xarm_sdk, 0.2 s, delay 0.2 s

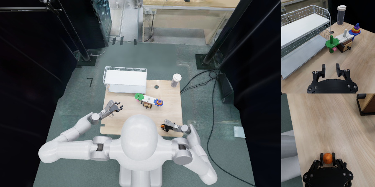R 221 -202 28, 21 67 -71, 95 -30 0, 25. L 364 195 216, 62 -63 -47, -71 -70 0, 31. Camera -17 -4 1415, 38 2 -92, 3 -100 -1
right.set_servo_cartesian([220.8, -201.8, 28.3, -179.6, -44.9, 72.1])
right.set_gripper_position(299)
left.set_servo_cartesian([363.8, 194.8, 216.0, 179.9, -61.9, -45.3])
left.set_gripper_position(378)

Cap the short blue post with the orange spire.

right.set_servo_cartesian([227.6, -201.8, 67.8, -179.6, -44.9, 71.4])
right.set_gripper_position(0)
left.set_servo_cartesian([363.8, 194.9, 215.8, 179.9, -61.8, -45.3])
left.set_gripper_position(381)
